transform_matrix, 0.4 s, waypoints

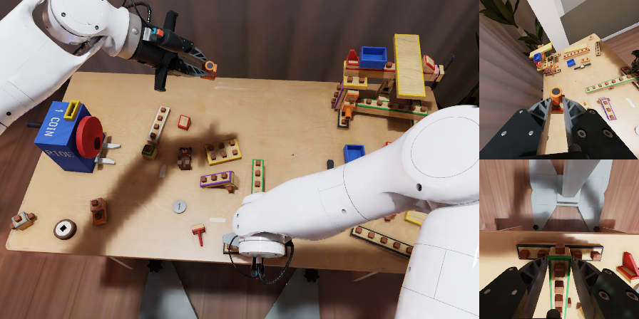R 287 -73 37, 9 1 -100, -2 100 1, 31. L 578 59 333, 24 -73 -64, -89 10 -44, 14. Camera 105 -46 829, 47 3 -88, 7 -100 0
right matrix: -0.995 -0.023 0.093 0.287 -0.022 1.000 0.009 -0.073 -0.093 0.007 -0.996 0.037; gripper: 0.031
left matrix: -0.380 -0.893 0.239 0.578 -0.681 0.095 -0.726 0.059 0.626 -0.439 -0.645 0.333; gripper: 0.014

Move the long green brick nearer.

right matrix: -0.995 -0.025 0.091 0.287 -0.024 1.000 0.010 -0.074 -0.092 0.008 -0.996 0.032; gripper: 0.000
left matrix: -0.367 -0.897 0.247 0.579 -0.684 0.081 -0.725 0.059 0.630 -0.435 -0.643 0.333; gripper: 0.000
